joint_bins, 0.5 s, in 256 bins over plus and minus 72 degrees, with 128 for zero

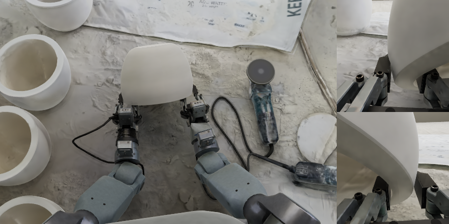R joints -48 82 -15 31 26 46 16, 572 -149 87, 99 10 -11, 10 -99 2, 27. L joints 44 -92 24 -23 -25 -46 -28, 575 44 89, 99 -9 -11, -9 -100 -2, 25. Camera 94 -23 1201, 33 -5 -94, -14 -99 0

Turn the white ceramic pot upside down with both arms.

128 129 130 128 127 128 128 0 128 128 128 128 128 128 128 0
